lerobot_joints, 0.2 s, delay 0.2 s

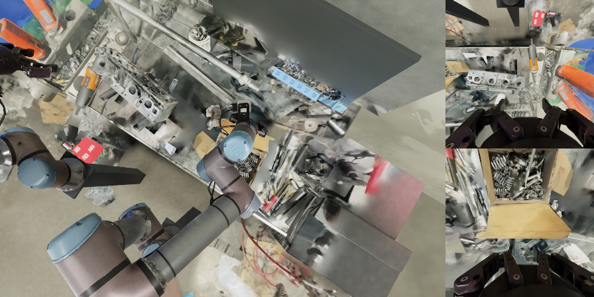R joints 70 -87 115 -146 -77 -22, 609 -291 220, 51 6 -86, -11 99 0, 50. L joints 72 -127 113 -104 -81 -15, 371 339 421, 51 -1 -86, 1 100 -1, 88. Camera 362 -325 1170, 10 7 -99, 54 -84 0
{"right_j1.pos": 70.4, "right_j2.pos": -87.1, "right_j3.pos": 115.4, "right_j4.pos": -146.1, "right_j5.pos": -76.8, "right_j6.pos": -22.2, "right_grip.pos": 57, "left_j1.pos": 72.0, "left_j2.pos": -127.4, "left_j3.pos": 112.6, "left_j4.pos": -103.6, "left_j5.pos": -81.4, "left_j6.pos": -15.0, "left_grip.pos": 100}

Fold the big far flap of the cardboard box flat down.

{"right_j1.pos": 71.5, "right_j2.pos": -85.3, "right_j3.pos": 117.3, "right_j4.pos": -150.8, "right_j5.pos": -76.2, "right_j6.pos": -22.4, "right_grip.pos": 57, "left_j1.pos": 72.0, "left_j2.pos": -127.4, "left_j3.pos": 112.6, "left_j4.pos": -103.6, "left_j5.pos": -81.4, "left_j6.pos": -15.0, "left_grip.pos": 100}
